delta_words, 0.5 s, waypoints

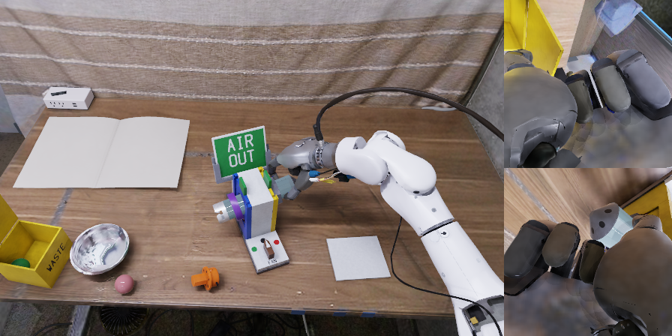R 87 698 556, -24 97 -9, 34 0 -94, 46, tips -17 -140 238, -16 -193 238, 4 -138 136, 28 -137 128, 36 -151 114. L -549 620 398, -21 96 16, -77 -26 58, 57, tips -61 136 223, -59 201 224, -24 140 124, -1 144 121, 16 150 113. Camera 824, 1 75 66, 100 -1 0

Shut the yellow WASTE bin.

R right 0 tipaway 0 close 46i500500500 L right 71 down 11 near 12 cw 1 open 3t500500500i500500500
